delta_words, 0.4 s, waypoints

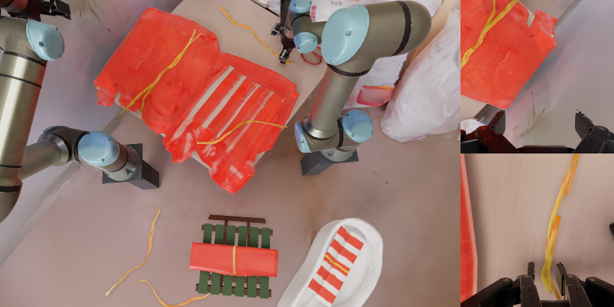R 246 1080 772, 0 100 -1, 51 1 86, 30. L -552 685 644, -4 88 46, -99 1 -10, 87. Camera 1514, -1 96 28, 100 1 0

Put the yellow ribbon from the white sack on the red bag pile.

R down 8 tipaway 0 open 1
